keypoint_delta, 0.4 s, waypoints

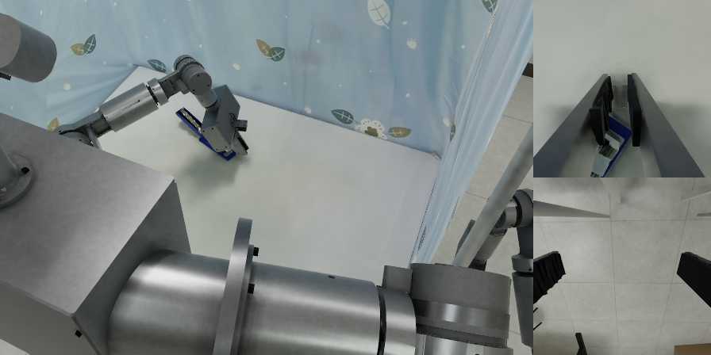R 383 959 464, 0 100 -3, 43 3 90, 96. L -63 1021 945, 43 90 -6, -12 -1 -99, 12. Camera 1065, 0 77 64, 100 0 0

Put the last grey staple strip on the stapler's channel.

L446465553499491472512491459
